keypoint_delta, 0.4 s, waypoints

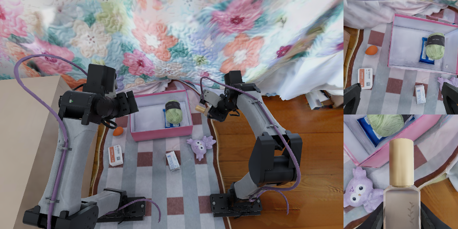R 154 727 431, -36 91 22, 51 0 86, 31. L -190 552 352, 2 86 51, 96 -16 24, 89. Camera 890, -2 86 51, 100 2 0

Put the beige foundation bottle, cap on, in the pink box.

R347512534504496483455496435 L500500500504500501496501499
